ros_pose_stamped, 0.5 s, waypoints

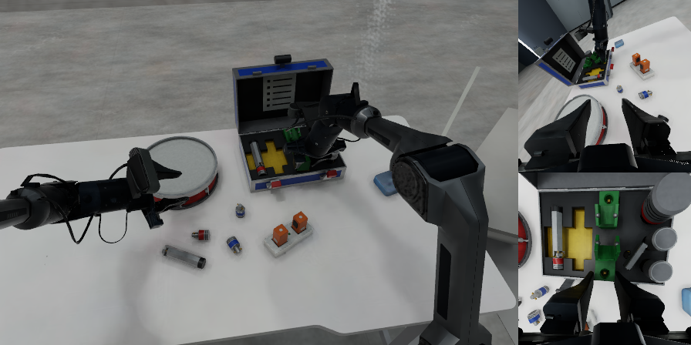R 471 -170 77, 25 16 -96, 12 -98 -13, 32. L 350 120 158, 44 -77 -46, -88 -29 -37, 50. Camera -107 13 723, 65 -8 -76, -10 -99 2
right_pose: {position: {x: 0.4709, y: -0.1702, z: 0.0770}, orientation: {x: -0.987, y: -0.051, z: -0.131, w: 0.072}}
right_gripper: {position: 0.0319}
left_pose: {position: {x: 0.3502, y: 0.1195, z: 0.1576}, orientation: {x: 0.631, y: -0.574, z: 0.496, w: 0.160}}
left_gripper: {position: 0.0503}

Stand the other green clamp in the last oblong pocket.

right_pose: {position: {x: 0.4756, y: -0.1752, z: 0.0715}, orientation: {x: -0.987, y: -0.052, z: -0.130, w: 0.072}}
right_gripper: {position: 0.0000}
left_pose: {position: {x: 0.3503, y: 0.1196, z: 0.1577}, orientation: {x: 0.632, y: -0.574, z: 0.496, w: 0.160}}
left_gripper: {position: 0.0511}
